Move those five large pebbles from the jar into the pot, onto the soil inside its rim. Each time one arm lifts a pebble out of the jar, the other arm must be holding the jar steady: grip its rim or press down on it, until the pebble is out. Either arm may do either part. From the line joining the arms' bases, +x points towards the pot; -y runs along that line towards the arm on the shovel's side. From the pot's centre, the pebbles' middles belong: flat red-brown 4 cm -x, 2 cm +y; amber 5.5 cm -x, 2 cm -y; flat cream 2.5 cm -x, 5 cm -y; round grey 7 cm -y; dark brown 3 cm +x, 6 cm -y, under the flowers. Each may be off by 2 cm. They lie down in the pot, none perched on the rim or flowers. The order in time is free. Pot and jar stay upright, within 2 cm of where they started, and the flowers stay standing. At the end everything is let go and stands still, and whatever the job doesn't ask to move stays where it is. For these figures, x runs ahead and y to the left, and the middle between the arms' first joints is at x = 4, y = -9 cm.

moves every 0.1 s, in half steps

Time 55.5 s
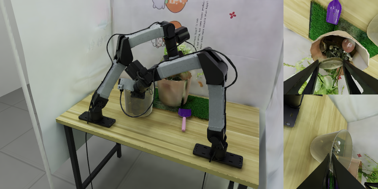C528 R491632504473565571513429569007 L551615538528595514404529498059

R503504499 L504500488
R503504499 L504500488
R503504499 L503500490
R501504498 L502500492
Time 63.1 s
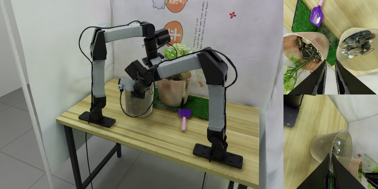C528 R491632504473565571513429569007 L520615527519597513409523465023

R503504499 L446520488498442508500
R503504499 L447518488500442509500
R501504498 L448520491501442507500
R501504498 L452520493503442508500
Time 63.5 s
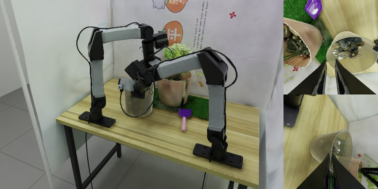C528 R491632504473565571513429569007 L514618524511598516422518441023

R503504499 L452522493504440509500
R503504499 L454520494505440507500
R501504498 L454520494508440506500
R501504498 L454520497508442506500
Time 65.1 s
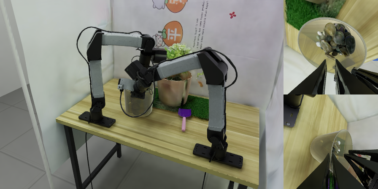C528 R491632504473565571513429569007 L497628520481595525518528406023

R503504499 L472526506525446508500
R501504498 L474524507527446509500
R501504498 L473522509527446509500
R501504498 L477520510528448508500
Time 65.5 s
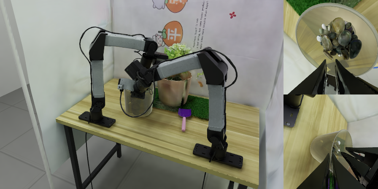C528 R491632504473565571513429569007 L495630520473592527542536417023

R503504499 L478518509530450507500
R503504499 L479516510532450503500
R503504499 L481514510533452501500
R503504499 L481512510534452500500
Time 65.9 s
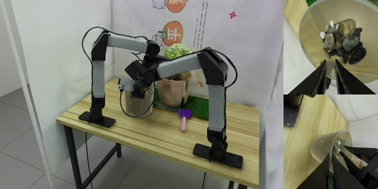C528 R491632504473565571513429569007 L494632520467590529562544435023

R501504498 L481512510533452497500
R501504498 L481514510533452497500
R501504498 L481512510533452497500
R503504499 L481512510531452496500
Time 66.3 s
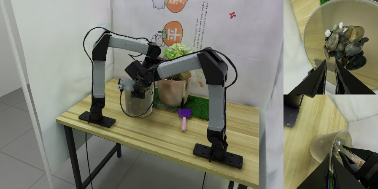C528 R491632504473565571513429569007 L494633520465588532578546459023

R503504499 L481512510531452496500
R503504499 L481510510525468500500
R501504498 L484510510518482505500
R501504498 L484508510512494506500
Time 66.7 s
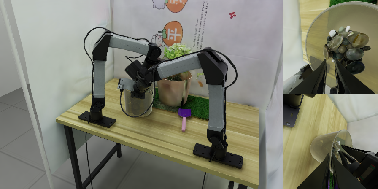C528 R491632504473565571513429569007 L493633520463587532586545477023

R501504498 L485508508511498510500
R503504499 L485508508508502511500
R503504499 L486508509508504511500
R503504499 L489506508507504508500
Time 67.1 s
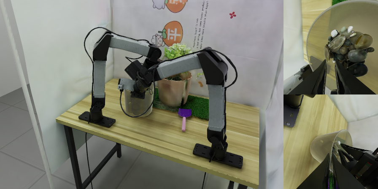C528 R491632504473565571513429569007 L492634520461586534586547479023

R501504498 L493502505504502505500
R501504498 L496500503
R503504499
R503504499
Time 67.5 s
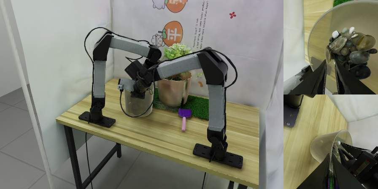C528 R491632504473565571513429569007 L491634521460584536585549479023

R501504498
R501504498
R503504499 L490508502497496505506
R503504499 L480514503494492508506
R501504498 L477520506494492512500
R501504498 L476522508491490513500
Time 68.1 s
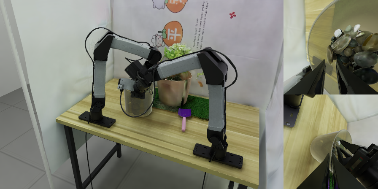C528 R491632504473565571513429569007 L489636521455583535582553480028

R503504499 L484518505493492510500
R503504499 L487516504492494507500
R503504499 L487516502493496505500
R501504498 L488518505493496505500
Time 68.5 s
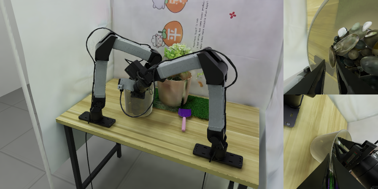C528 R491632504473565571513429569007 L486638522450580533580557481028

R501504498 L491520504495498502500
R503504499 L495520506
R503504499 L493520505
R501504498 L495514506
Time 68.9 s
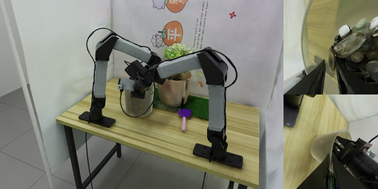C528 R491632504473565571513429569007 L484641522448580532579559481028

R501504498 L499508506
R503504499 L502502505
R503504499 L503502506497498494500
R503504499 L503502506498498495500
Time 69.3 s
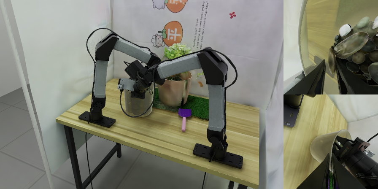C528 R491632504473565571513429569007 L484642523448580532579559481028

R503504499 L502500505
R501504498
R501504498
R501504498
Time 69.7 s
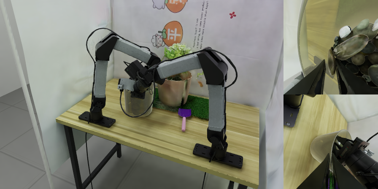C528 R491632504473565571513429569007 L484642523449580531579558481028

R503504499
R503504499
R503504499
R501504498
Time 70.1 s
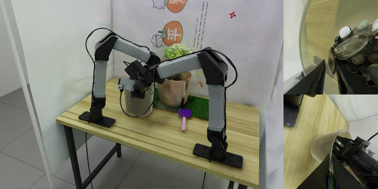C528 R491632503473565571513429569007 L484642523450581531580557481028

R501504498
R501504498
R503504499 L501500498498500499495
R503504499 L500500500500500500495
R503504499 L500500500500500500490
R501504498 L500500500499500502490
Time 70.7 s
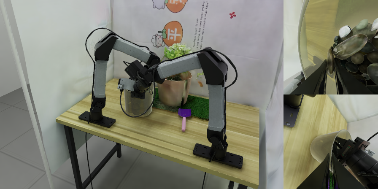C528 R491632503473565571513429569007 L484642523450581530580557481019

R501504498 L500500500500500500490
R501504498 L500500500500500500492
R503504499 L500500500499500502495
R503504499 L500500500500500500495
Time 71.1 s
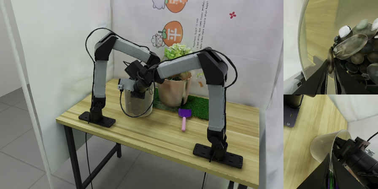C528 R491632503473565571513429569007 L484642523450581530580557481017

R503504499 L500500500500500500505
R501504498
R501504498
R503504499
R503504499
R503504499
R501504498
R501504498
R503504499
R503504499
R503504499
R501504498
R501504498
R501504498 L506490497
R503504499 L514478494
R503504499 L530460491502500488500
R503504499 L546448490504502475500
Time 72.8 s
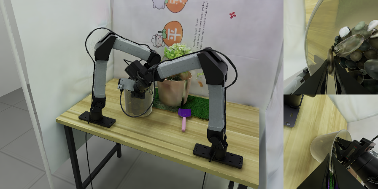C528 R491632503473565571513429569007 L486639523451582530581555481017

R501504498 L566436494509500462500
R501504498 L578422498509500453500
R503504499 L584418503509494448500
R503504499 L582420507508488450500
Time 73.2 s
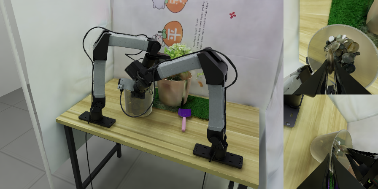C528 R491632503473565571513429569007 L498628524472590532592534483017

R501504498 L583426509504484453500
R501504498 L585430510501480455500
R503504499 L583442514498478461500
R503504499 L581456517495476466500
